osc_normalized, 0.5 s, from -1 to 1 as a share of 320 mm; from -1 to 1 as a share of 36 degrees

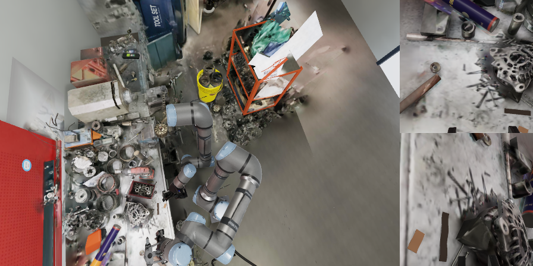R 359 212 987, 67 45 -59, 68 -5 73, 21. L 372 411 1275, 46 -1 -89, 1 -100 2, 44. Camera 125 226 2312, -6 -31 -95, -98 19 0

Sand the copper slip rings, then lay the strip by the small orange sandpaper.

[0.001, 0.002, 0.000, 0.000, 0.000, 0.000, 0.50, 0.000, 0.000, 0.000, 0.000, 0.000, 0.000, 0.01]
